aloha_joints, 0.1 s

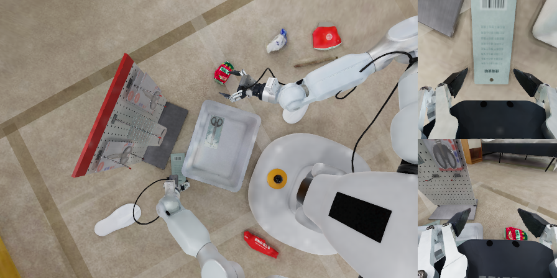R joints -49 22 -23 112 66 8 39, 508 -304 311, 91 0 -42, 0 -100 -1, 95. L joints 5 -67 66 -32 -34 16 39, 553 219 11, 10 -21 -97, -91 -42 0, 95. Camera 465 -18 1184, 1 -4 -100, -93 -37 0
[0.091, -1.171, 1.155, -0.558, -0.599, 0.287, 0.683, 1.00, -0.863, 0.390, -0.404, 1.963, 1.150, 0.147, 0.686, 0.99]

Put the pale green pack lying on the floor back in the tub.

[0.093, -1.170, 1.155, -0.560, -0.599, 0.287, 0.682, 1.00, -0.863, 0.390, -0.404, 1.963, 1.150, 0.147, 0.686, 1.00]
